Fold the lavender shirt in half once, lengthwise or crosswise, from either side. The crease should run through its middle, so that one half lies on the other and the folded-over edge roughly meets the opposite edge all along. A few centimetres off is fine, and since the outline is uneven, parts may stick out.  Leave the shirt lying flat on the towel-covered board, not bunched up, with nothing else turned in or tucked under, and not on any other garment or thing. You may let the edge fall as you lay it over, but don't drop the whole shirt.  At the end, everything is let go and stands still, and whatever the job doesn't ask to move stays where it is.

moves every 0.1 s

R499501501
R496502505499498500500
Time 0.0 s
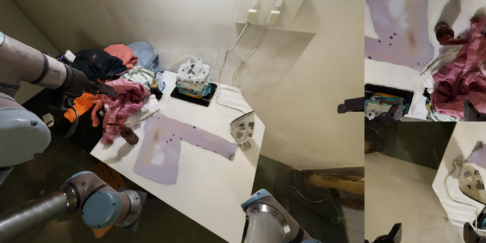C557 R617583302510586550402501518087 L420586339510587548402500520088

R492505512498495501500
R485510520497492502500
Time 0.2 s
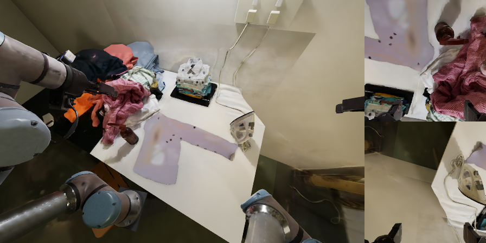C557 R616583302509587549401501517087 L420586339510587548402500520088

R478514529496488502500
R469518537495485502500
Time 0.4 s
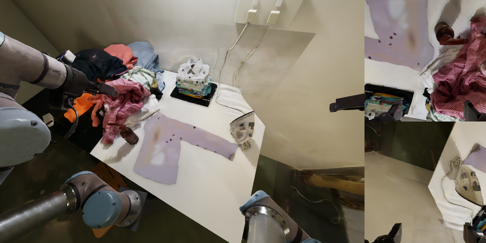C557 R614585305506587548401500513087 L420586339510587548402500520088

R458524545494482502500
R447530552493479502500
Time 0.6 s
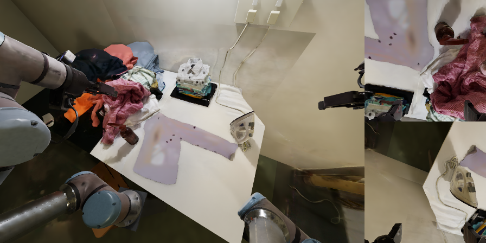C557 R611587310502588547400499507087 L420586339510587548402500520088

R433536557492476502500
R419542560491473502500
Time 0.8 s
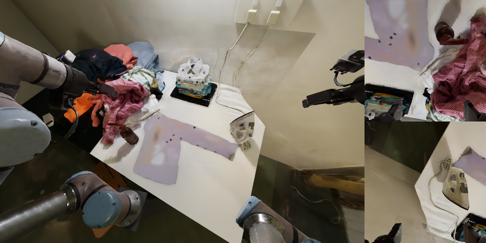C557 R602592318496590543400498495087 L420586339510587548402500520088

R403549561490471501500
R388555558489469500500
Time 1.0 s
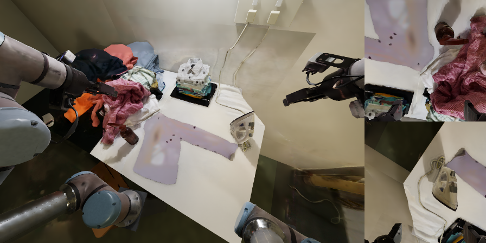C557 R591598325491592538401497483087 L420586339510587548402500520088

R409544543491476499500
R397550538491475498500
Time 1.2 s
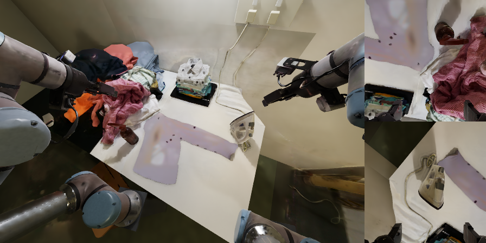C557 R581602330487593534403496474087 L420586339510587548402500520088

R383556531491474497500
R405545522493479498500
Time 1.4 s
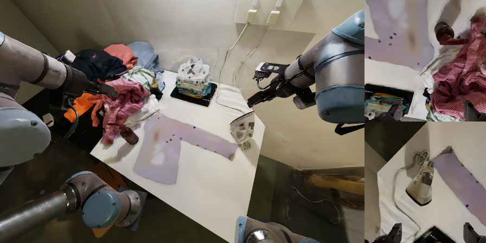C557 R566610335484595528407496463087 L420586339510587548402500520088

R386554516492476497500
R371561506492473496500
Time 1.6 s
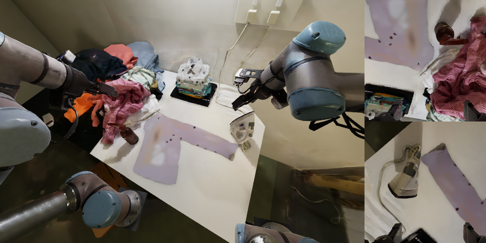C557 R553616337483596523411495454087 L420586339510587548402500520088

R394550502494478496500
R377559492493476495500
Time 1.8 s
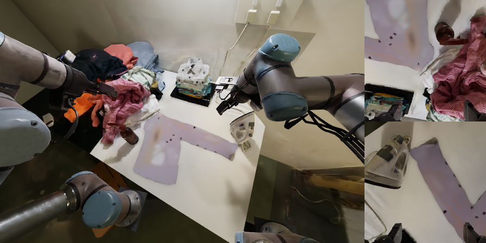C557 R539623337482597518417495445087 L420586339510587548402500520088

R409544491495482496500
R391555480495479495500
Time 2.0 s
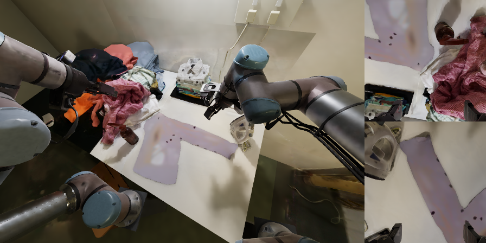C557 R529628336482597515420495440087 L420586339510587548402500520088

R375565466494476494500
R397554469496480495500
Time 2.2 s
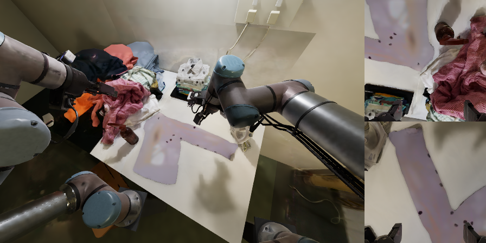C557 R513636333484598511427495431087 L420586339510587548402500520088

R384563454496477493500
R415546463497483495500
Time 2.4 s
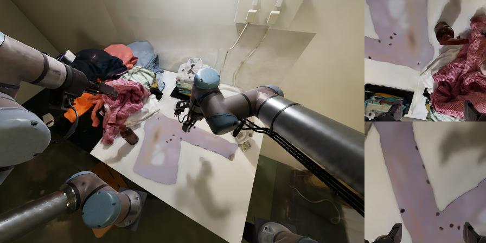C557 R503641329485598508432496427087 L420586339510587548402500520088

R403555449497480494500
R395563435497478493500
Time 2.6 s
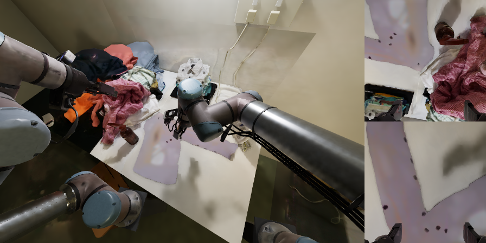C557 R489649323487599505440496420087 L420586339510587548402500520088

R415552445498482494500
R410559431498480493500
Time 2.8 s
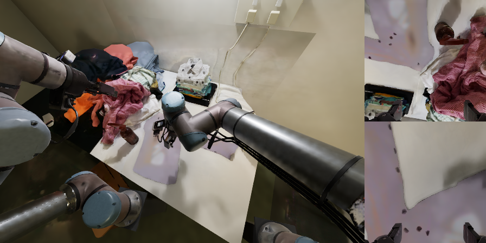C557 R477656315490599503447497415087 L420586339510587548402500520088

R412561422498480493500
R431549436499484495500
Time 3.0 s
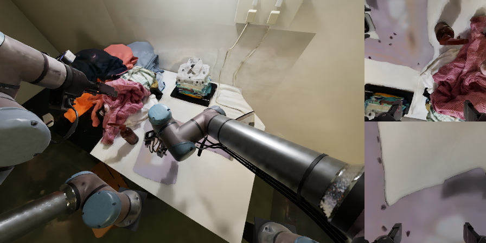C557 R467663306492600501454498411087 L420586339510587548402500520088

R432552428499483495500
R437551426499483495500
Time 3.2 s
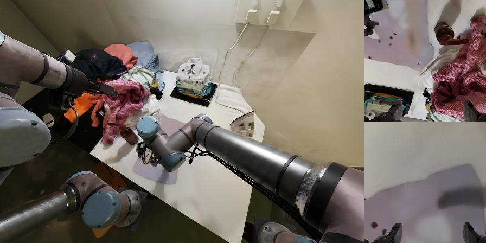C557 R459669298494600500460498408087 L420586339510587548402500520088

R440551423500483494500
R447548425500484495500
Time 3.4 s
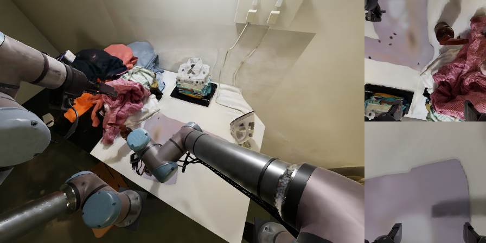C557 R454674291496600500465498406087 L420586339510587548402500520088

R457541435500487495500
R469531451500490497500
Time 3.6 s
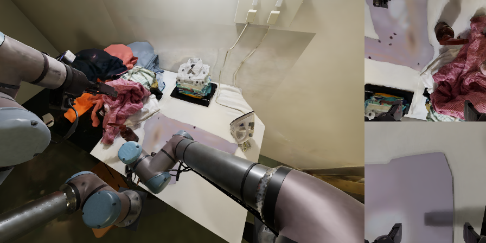C557 R447681280499600500472499404087 L420586339510587548402500520088

R480520468500494498500
R488512481500496499500
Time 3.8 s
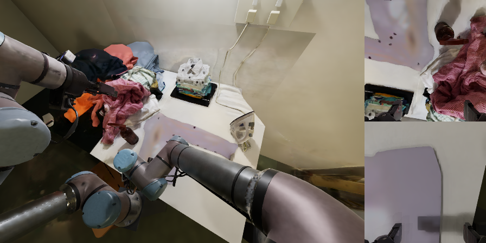C557 R444683276500600499475499403087 L420586339510587548402500520088

R494506491
R497503496
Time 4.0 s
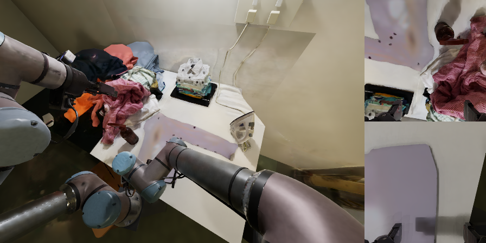C557 R443684274500600499476499403087 L420586339510587548402500520088

R498501498
hold
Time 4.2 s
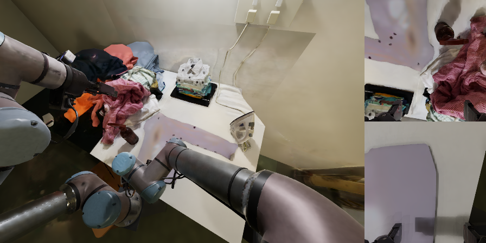C557 R443684274500600499476499403087 L420586339510587548402500520088

hold
hold
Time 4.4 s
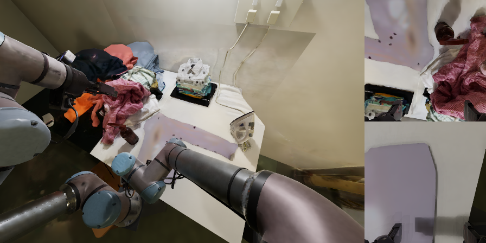C557 R443684274500600499477499403087 L420586339510587548402500520088

hold
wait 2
R500501500500501500460
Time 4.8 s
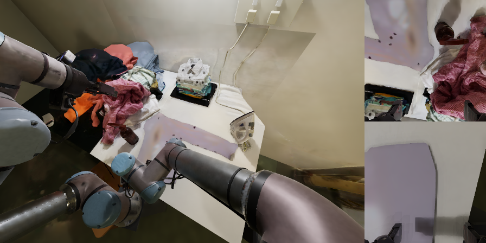C557 R443684274500600500477500403087 L420586339510587548402500520088

R500502500501501500460
R500503500501501500460
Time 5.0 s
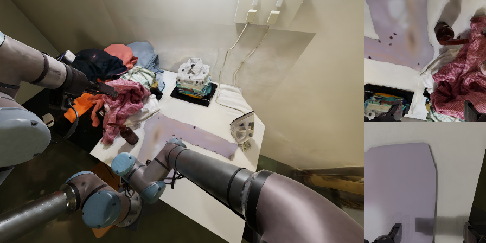C557 R443684274500600500476500403082 L420586339510587548402500520088

R500504500
R501505499500500500460
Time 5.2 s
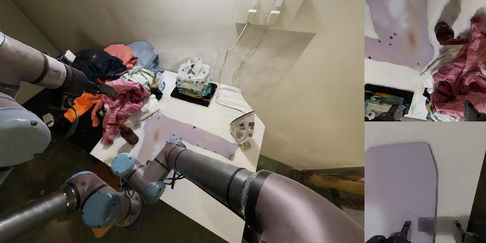C557 R442685274500600500476500403056 L420586339510587548402500520088

R501505499500500500474
R501505499500500500488
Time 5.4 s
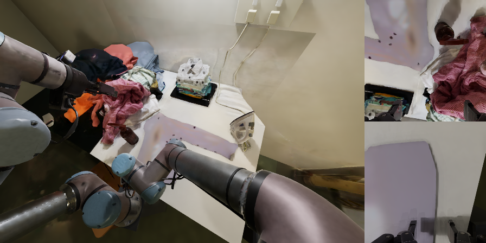C557 R442685274500600500476500403047 L420586339510587548402500520088

R501505499500500500489
R501505499
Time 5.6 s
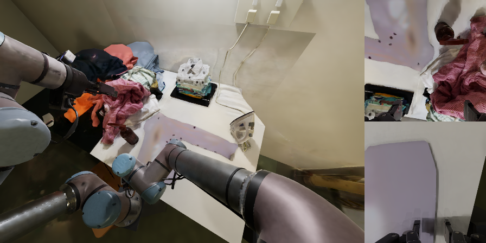C557 R442686274500600500476500403036 L420586339510587548402500520088

R501505499
R501505499
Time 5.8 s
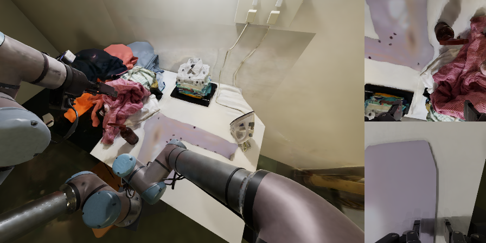C557 R442686274500600501476500403036 L420586339510587548402500520088

R500505499
R500505499
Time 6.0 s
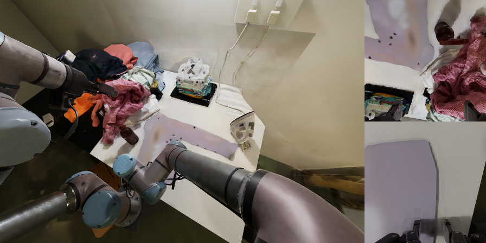C557 R442687274500600501476500403036 L420586339510587548402500520088

R501505499
R501505499
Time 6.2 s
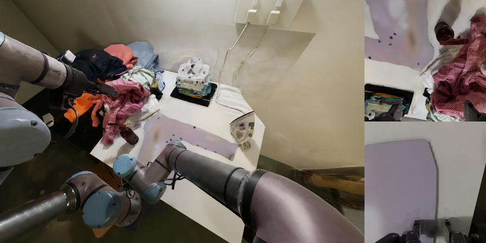C557 R442687274500600501476500403036 L420586339510587548402500520088

R501505499
R501505499
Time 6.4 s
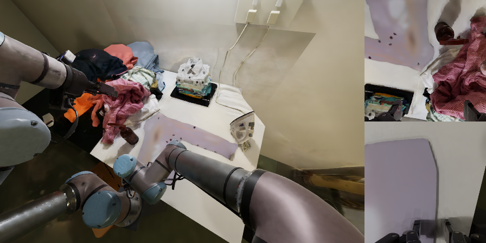C557 R442688274500600501476500403036 L420586339510587548402500520088

R501505499
R501505499
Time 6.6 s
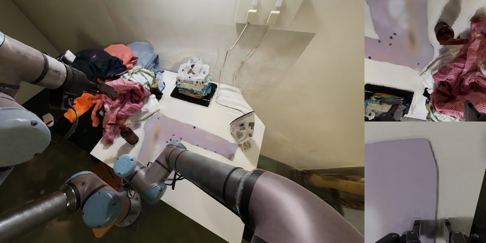C557 R442688274500600501476500403036 L420586339510587548402500520088

R500500500
R500500500
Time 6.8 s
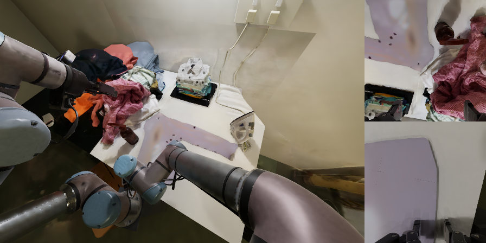C557 R442688274499600501476501403036 L420586339510587548402500520088

R500499500
hold
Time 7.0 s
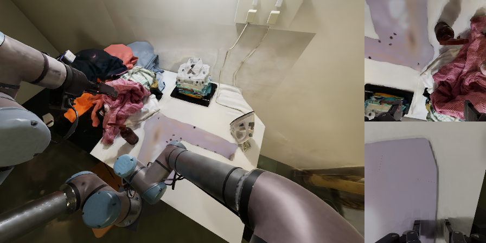C557 R442688274500600501476500403036 L420586339510587548402500520088

R500499500500500500463
R501499500500500500463
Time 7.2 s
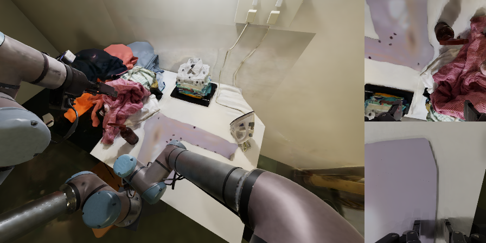C557 R442688274500600501476500403036 L420586339510587548402500520088

R501499499500500500463
hold
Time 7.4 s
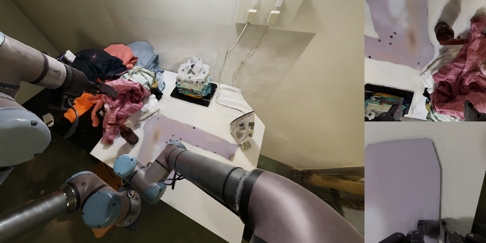C557 R442688274499600501476501403019 L420586339510587548402500520088

R501500499500500500474
R501500499500500500486
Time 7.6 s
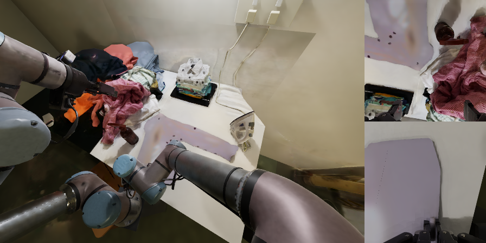C557 R442688274499600501476501403009 L420586339510587548402500520088

R502501499500500500491
R501500499500500500491
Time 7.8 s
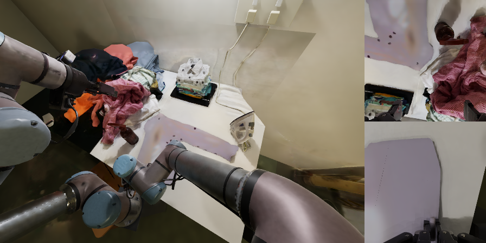C557 R442688274499600501476501403009 L420586339510587548402500520088

R501500499500500500491
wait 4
R501491500500500501491
R501483501501500502491
R503463505501501505491
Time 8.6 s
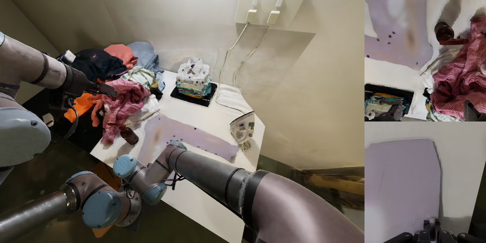C557 R442686274499600501476501403009 L420586339510587548402500520088

R504446510501502508491
R508431519500503510491
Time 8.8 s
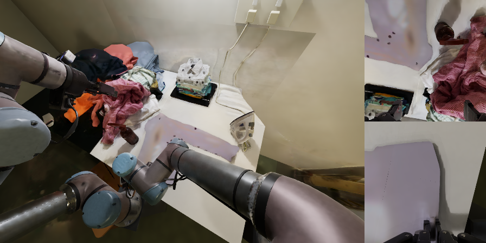C557 R443680275496600501476500403009 L420586339510587548402500520088

R512421526499505512491
R517418536497506513491
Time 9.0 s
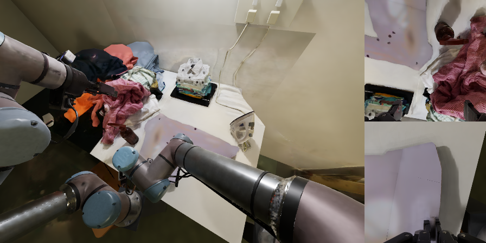C557 R444671278491600501474499403009 L420586339510587548402500520088

R514437530497505510491
R517437536495506510491
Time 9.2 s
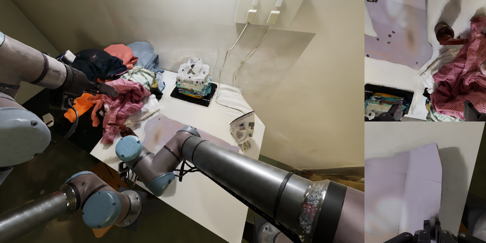C557 R446663282487599500472496404009 L420586339510587548402500520088

R520441544494506509491
R524440554492507510491
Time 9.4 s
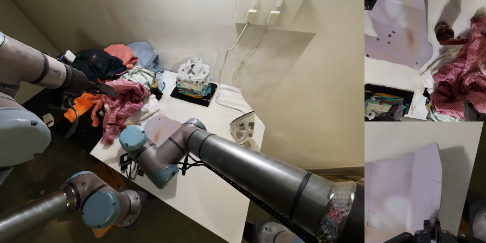C557 R448656286483599498469493405009 L420586339510587548402500520088

R520453545493506508491
R515467533495504505491
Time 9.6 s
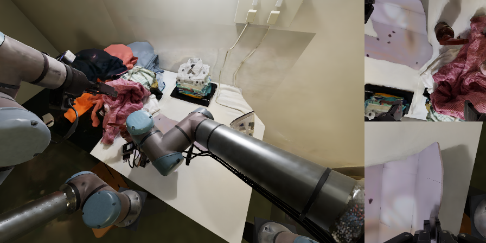C557 R451650292479598495467488406009 L420586339510587548402500520088

R509480520497503503491
R504489511
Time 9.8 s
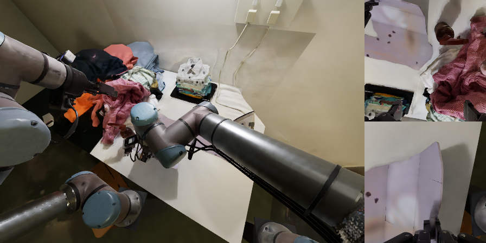C557 R452648295478597494466487407009 L420586339510587548402500520088

R502494506
R500496504
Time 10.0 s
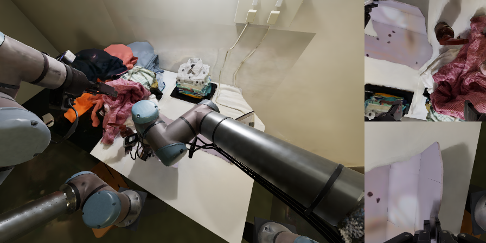C557 R453647296478597493466486407009 L420586339510587548402500520088

R500498502
hold
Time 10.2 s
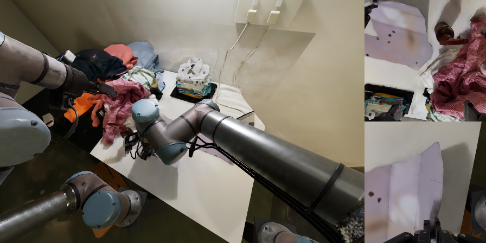C557 R453646296477597493465486407009 L420586339510587548402500520088

hold
hold
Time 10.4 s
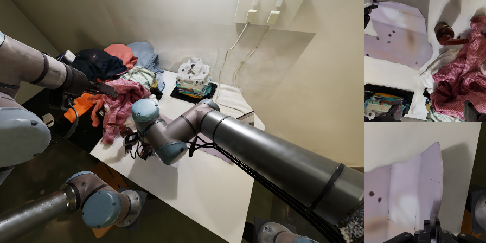C557 R453646296477597493465486407009 L420586339510587548402500520088

hold
R502498504
R505496509499501501491
R507493513498501501491
